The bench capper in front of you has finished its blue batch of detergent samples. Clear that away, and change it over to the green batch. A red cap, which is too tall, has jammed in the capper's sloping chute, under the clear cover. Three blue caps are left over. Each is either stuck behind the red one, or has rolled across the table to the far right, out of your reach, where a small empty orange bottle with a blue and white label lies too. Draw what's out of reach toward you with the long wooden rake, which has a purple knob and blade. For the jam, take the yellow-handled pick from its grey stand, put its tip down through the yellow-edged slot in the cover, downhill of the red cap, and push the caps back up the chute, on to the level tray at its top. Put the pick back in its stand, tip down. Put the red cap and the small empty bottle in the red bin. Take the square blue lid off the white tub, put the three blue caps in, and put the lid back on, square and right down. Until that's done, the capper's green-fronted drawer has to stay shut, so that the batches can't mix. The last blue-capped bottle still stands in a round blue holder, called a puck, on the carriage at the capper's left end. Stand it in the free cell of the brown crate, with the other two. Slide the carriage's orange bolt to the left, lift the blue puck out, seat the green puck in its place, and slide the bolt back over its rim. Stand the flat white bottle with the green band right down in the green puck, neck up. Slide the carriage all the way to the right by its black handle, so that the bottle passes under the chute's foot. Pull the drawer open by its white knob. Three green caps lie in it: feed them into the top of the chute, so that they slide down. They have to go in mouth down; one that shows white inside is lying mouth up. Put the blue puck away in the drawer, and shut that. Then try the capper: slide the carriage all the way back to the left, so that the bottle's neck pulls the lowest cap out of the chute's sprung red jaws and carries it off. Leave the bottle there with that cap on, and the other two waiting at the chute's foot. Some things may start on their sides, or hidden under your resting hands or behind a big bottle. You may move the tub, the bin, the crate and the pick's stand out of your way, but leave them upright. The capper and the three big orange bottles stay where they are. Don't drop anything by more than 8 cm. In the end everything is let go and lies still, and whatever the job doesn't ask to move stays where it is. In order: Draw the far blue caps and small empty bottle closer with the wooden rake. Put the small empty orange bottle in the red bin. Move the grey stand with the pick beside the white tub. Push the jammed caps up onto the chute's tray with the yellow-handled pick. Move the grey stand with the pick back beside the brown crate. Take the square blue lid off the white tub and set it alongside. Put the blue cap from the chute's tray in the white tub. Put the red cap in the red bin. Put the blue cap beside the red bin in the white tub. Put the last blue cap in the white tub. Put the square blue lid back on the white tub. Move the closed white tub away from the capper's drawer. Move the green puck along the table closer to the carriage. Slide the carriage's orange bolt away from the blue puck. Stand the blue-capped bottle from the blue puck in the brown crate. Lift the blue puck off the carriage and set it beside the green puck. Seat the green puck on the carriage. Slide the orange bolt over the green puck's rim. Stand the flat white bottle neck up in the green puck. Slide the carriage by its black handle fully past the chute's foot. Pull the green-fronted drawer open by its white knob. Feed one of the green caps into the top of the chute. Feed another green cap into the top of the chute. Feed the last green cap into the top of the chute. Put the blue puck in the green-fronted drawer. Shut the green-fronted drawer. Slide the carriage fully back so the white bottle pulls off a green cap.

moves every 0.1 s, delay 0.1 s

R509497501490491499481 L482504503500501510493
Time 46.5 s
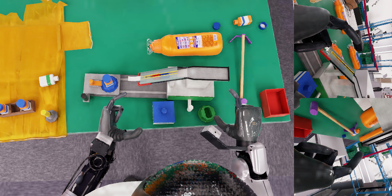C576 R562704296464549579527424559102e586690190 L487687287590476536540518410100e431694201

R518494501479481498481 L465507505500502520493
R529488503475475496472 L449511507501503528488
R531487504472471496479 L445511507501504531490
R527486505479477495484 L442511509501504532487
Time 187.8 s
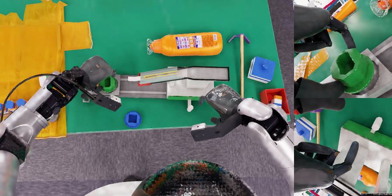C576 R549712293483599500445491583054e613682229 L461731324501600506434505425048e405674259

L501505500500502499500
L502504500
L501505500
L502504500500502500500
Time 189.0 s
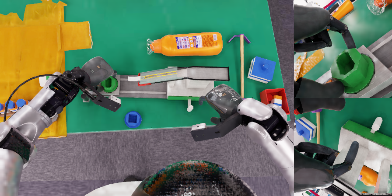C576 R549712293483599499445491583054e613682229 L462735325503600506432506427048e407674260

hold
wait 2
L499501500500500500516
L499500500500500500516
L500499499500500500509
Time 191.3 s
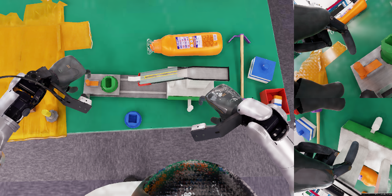C576 R549712293483599499445491583054e613682229 L440726322507599507432510428050e389668253

hold
hold
L505510505500500500485
L510519509500500500485
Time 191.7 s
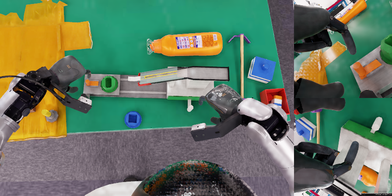C576 R549712293483599499445491583054e613682229 L440727323507599508432510427045e390668254

L510520505
L505517502
L501514500
L502510499
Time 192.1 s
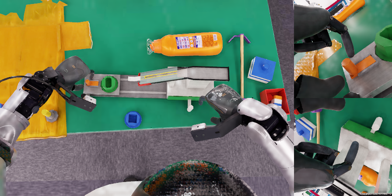C576 R549712293483599499445491583054e613682229 L442734325507599508432510427034e396671257

L501506499499500500475e502497504
L501503498499500500475e500496504
L499500501500500501494
hold
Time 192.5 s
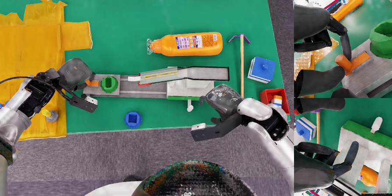C576 R549712293483599499445491583053e613682229 L443736325507600507432510428013e397670258

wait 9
L501500501
L504500501
L507500500
L509500500
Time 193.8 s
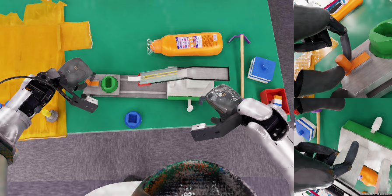C576 R549712293483599499445491583053e613682229 L443736325507600507432509427013e397670258

L508500500
L507500500
L504500500
L502500501e499497503
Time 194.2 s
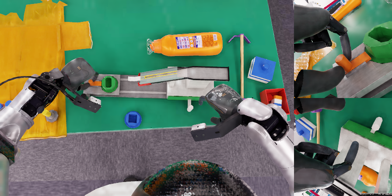C576 R549712293483599499445491583053e613682229 L446736324507600507432509427013e398670258

Le499496503
hold
hold
hold
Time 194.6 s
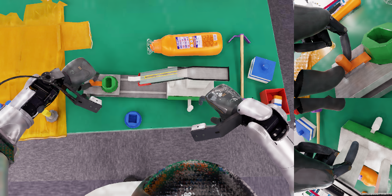C576 R549712293483599499445491583053e613682229 L446736324507600507432509428013e398670259

L500499501501500500516
L500498501501500500516
L501496499500500500512
L502495498500500500507
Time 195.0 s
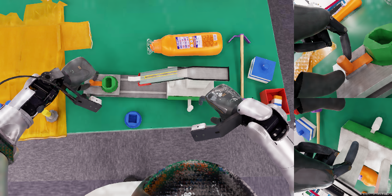C576 R549712293483599499445491583053e613682229 L446735325507600508432510427022e397669259

L502482499
L501470499
L473469502500484500511
L445475501499467500511
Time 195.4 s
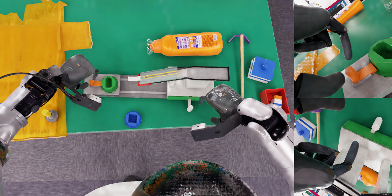C576 R549712293483599499445491583053e613682229 L445727325506599508436510424027e392667257

L431495498497461501515
L434509497497462500512
L435519496497462500515
L434523498497461500512
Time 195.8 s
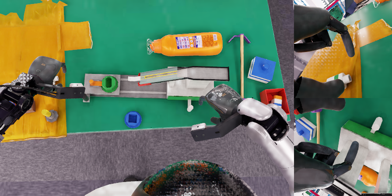C576 R549712293483599499445491583053e613682229 L419724326501600508486508401044e380666245

L450520497497471500510
L466514497498480500507
L485507498499490500505
L497504498
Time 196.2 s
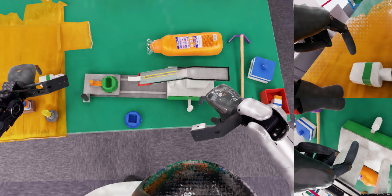C576 R549712293483599499445491583053e613682229 L399730325498600506525506403054e379668239

L502502499
L502502499
L502502499
L502501499
L501501499
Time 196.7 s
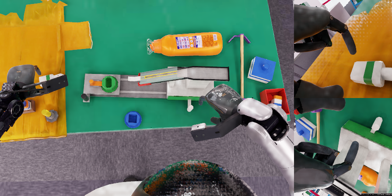C576 R549712293483599499445491583053e613682229 L399731325498600505526506404055e379669240

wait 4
L499512507
L498524514
L499523510
L501517504
L500512501
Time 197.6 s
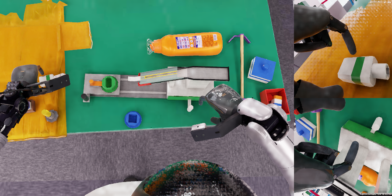C576 R549712293483599499445491583053e613682229 L398739328499600505526505403055e384672243

L500508501
L499503501500500500476
L500500501500500500476
L500500501500500500490
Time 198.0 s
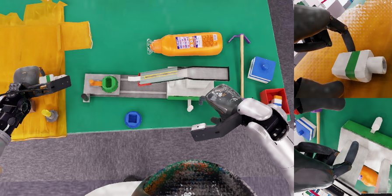C576 R549712293483599499445491583053e613682229 L398742328499600505526505403042e386673244

hold
hold
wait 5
R480494499504500510500 L500497500501502500500
R460488499507500521500 L499494500501505500500
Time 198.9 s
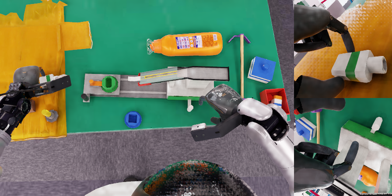C576 R548711293480598501445488583053e612683228 L399742328499600505525505403038e386672244

R445485497508499529500 L498486500501503500500
R439484498510499532500 L497479501
R435484496510498533500 L520476488500505494500
R435484496509498533500 L541477475499509489500
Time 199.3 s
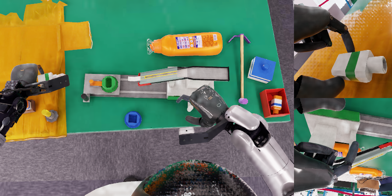C576 R525703292441580513457456578053e603689223 L401735328501600506521506402038e383670242

R450488497507499525500 L549480469498510487500
R464492497505499518500 L549480470499510487500
R482496499502500509500 L550481472499510487500
R493500499 L551482473499510487500
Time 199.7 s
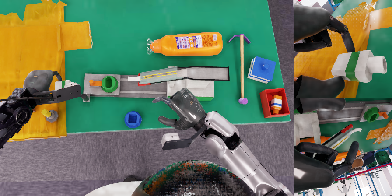C576 R507699291418555518473437573053e589694220 L422726317521598504507502400038e379670236

L554484476499511487500
L557486479499511487500
L560487480499511486500
L560487481499510486500
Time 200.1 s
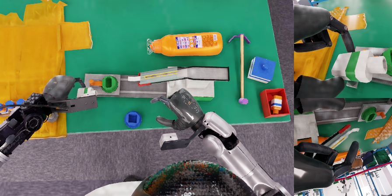C576 R506698291418554518474437573053e588694220 L445719309540592499492502400038e381673235

L560488481499510486500
L561487482499511486500
L561486483499511486500e531519504
L560486483500510486500e534519504
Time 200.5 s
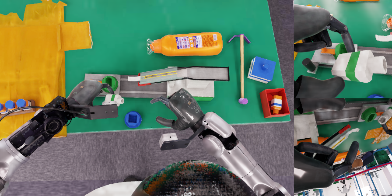C576 R506699291418554518474437573053e588694220 L470715302557582490477504403038e390679238

L547490486499507489500
L533494490499506493500
L515496496500503497500
L505498499
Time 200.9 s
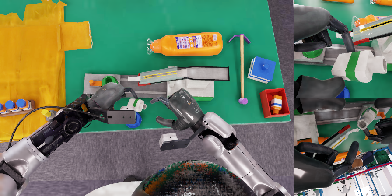C576 R506699290418554518474437573053e587694220 L487711298566573484469507405038e400684239

hold
hold
R491503505500500500485
R481507510499501501485
R478507510500501501494
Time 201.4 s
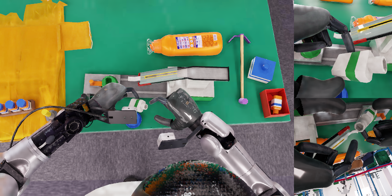C576 R504700291418554518474438574041e586694220 L488711298566573484468508405038e401684240

R480508508
R487505505
R494501502
R498500501500500501477
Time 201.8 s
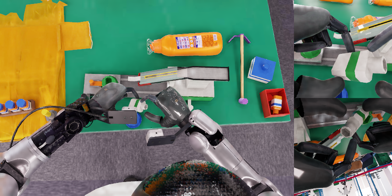C576 R497703294418554518475438574038e579695223 L488711297566573484468508405038e401684240

R499499501500499501477
R500498501500499500495
hold
hold
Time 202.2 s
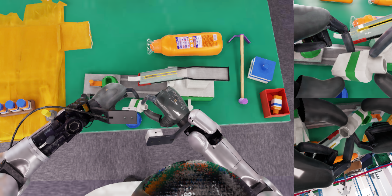C576 R497703294418554517475438574017e579695224 L488711297566573484468507406038e401684240

hold
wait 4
L499500500500500500516
L499500501500500500516
L498499501500500500511
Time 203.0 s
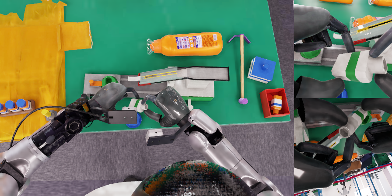C576 R497703294418554517475438574017e579695224 L488710298566573484468508406043e400684240

L497498500500500500507
L486485503
L476473507
R508498499 L456486501507503511500
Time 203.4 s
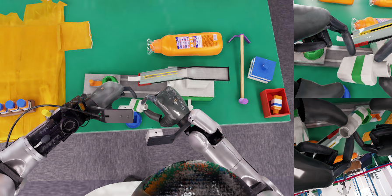C576 R497703294417554517475438574017e580695224 L484706298566573483468507406049e397682239

R515495497499501498500 L442506490512507522500
R512511499493500484500 L436516485513509527500
R504527501488499472500 L438515484513509526500
R500530504488499468500 L452511488510507520496
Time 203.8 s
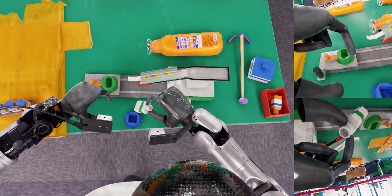C576 R501707293428568512465449578017e582694225 L461708294539592491456510411049e381672237

R498530504488498468500 L466508490506505514500
R496529505488498469500 L484505493503503507500
R495530506488498469500 L495503496
R495523504492499481500 L501501497
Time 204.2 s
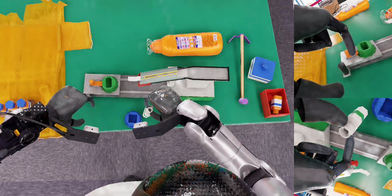C576 R501722295469595496447486584017e578692235 L450710291522597498449509414049e374665234

R495516503498499494500 L501501498
R499511500 L500501498
R499503499 L500501498
hold
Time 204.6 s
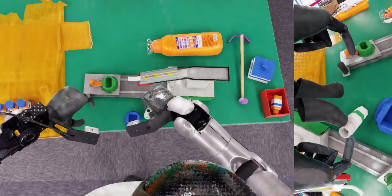C576 R500728295481598492445496584017e573691240 L450710291522597497449509414049e373665234

hold
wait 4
R500503500
R500507500501501500500
R501508500
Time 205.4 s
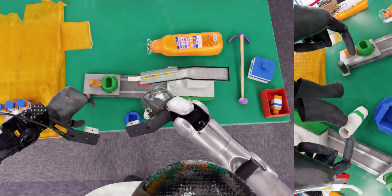C576 R500728296480598493445495583017e573691240 L450711290522597497449509414049e373665233

R501509498
R501506499
R501503498
R501502499
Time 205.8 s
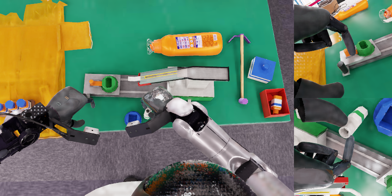C576 R500730296480598493446495584017e573691240 L450711290522597497449509414049e373665233

R501502499
R501502499
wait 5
R500499500500500500516
R500498500500500500516
R501496500500500500515
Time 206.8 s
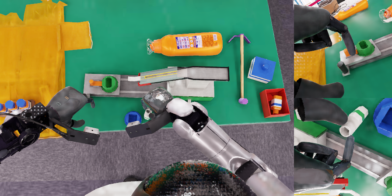C576 R500730295481598493446495584021e573691240 L450711290522597497449509414049e374665234

R501495501500500500511
R501482501500500500506 L521505501499501499500
R501469501 L543509502499502499500
R528470500501500501507 L562510503499504498500
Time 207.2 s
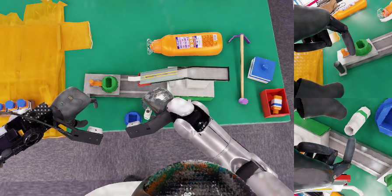C576 R501726295482598492445496584032e575691239 L455713291522597496449508415049e377668236

R555478497502500502507 L568511504499505497500
R571486495501501501508 L571511504499505497500
R570486494501501500506 L570512504499504498500
R570485495502501500508 L556508503500503498500
